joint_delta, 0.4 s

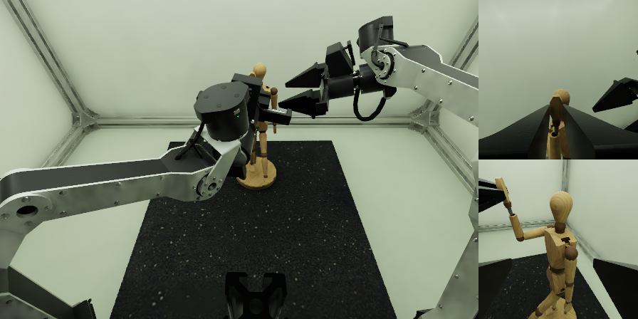R joints 8 107 102 -36 -59 -38, 442 -79 310, 25 90 -34, 96 -27 0, 88. L joints -50 93 67 34 -41 14, 394 4 363, 98 -16 9, -14 -98 -15, 13. Camera -44 9 591, 70 4 -71, 3 -100 -3

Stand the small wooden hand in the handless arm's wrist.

R500500500500500500499 L502498502498500496487
